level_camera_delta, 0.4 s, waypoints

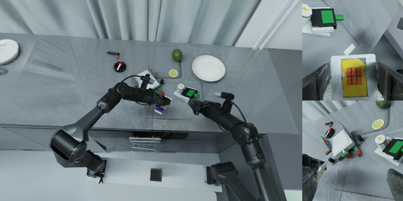R 205 656 339, -48 47 74, 82 53 19, 86. L 66 700 375, 84 53 11, 47 -62 -63, 53. Camera 873, 1 88 47, 100 -1 0

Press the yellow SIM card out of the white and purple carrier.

R426432489481485552493 L471401501475467451460
